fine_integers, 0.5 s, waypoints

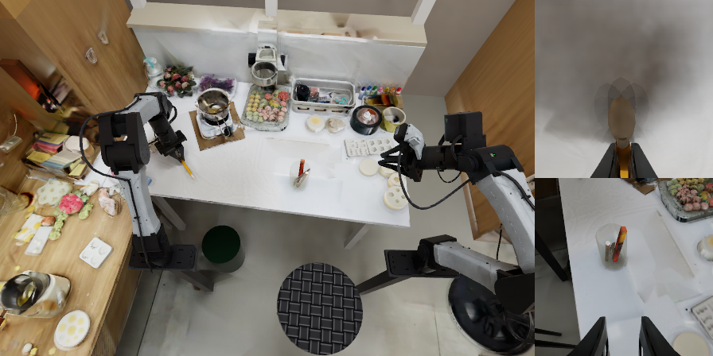R 215 -236 264, 30 76 -58, 93 -37 0, 22. L 353 402 21, -26 -20 -94, 61 -79 0, 9. Camera -192 50 933, 46 3 -89, 3 -100 -2
21537,-23600,26393,-19959,-13565,-10272,2168,35281,40159,2075,28322,9662,-4756,881

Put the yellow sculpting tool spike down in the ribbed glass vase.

21528,-23617,26386,-19980,-13560,-10250,2067,32522,24132,13868,29403,4038,3728,0
